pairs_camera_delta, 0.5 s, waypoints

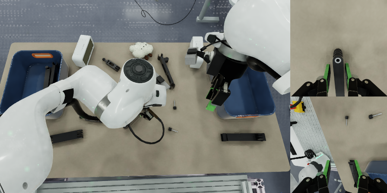R 208 17 548, -16 75 65, 28 -59 75, 51. L -26 60 711, -4 33 94, 71 68 -20, 34. Camera 717, 3 -33 -94

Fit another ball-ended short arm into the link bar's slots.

R: position x=+0 y=+0 z=+0 grip=-1 | L: position x=-81 y=-7 z=-66 rotation rx=-1.3 ry=+9.0 rz=+25.1 grip=+11
